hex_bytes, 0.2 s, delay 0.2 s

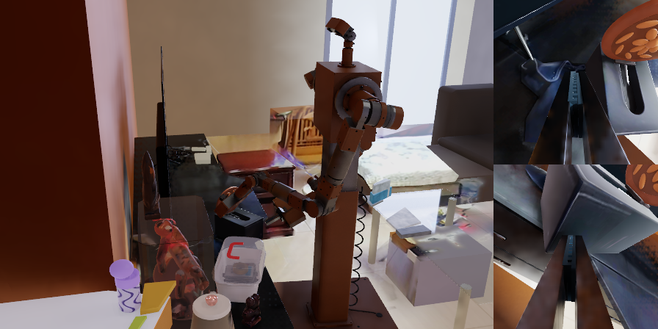R 103 1035 2042, -86 43 -27, -46 -46 76, 0. L -102 913 1899, -40 72 56, 64 -22 74, 0. Camera 1106, 0 34 94, 100 0 0

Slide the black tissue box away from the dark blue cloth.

8BD7219F08318159FDFFF901724574831843847893
